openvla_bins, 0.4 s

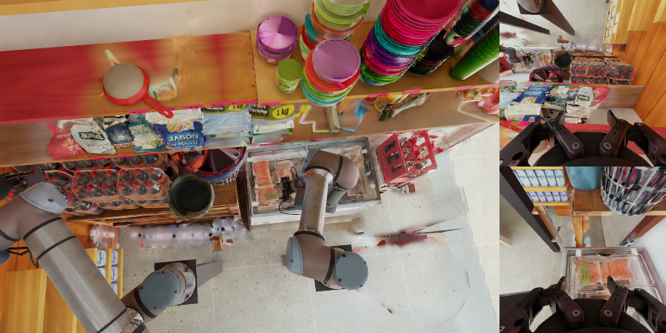R 187 155 1907, -44 27 86, -7 -96 26, 85. L -610 20 837, -4 -24 97, -99 11 -1, 88. Camera 1264, 0 -27 -96

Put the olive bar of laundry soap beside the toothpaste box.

127 138 162 127 127 125 246 128 128 128 128 128 128 255
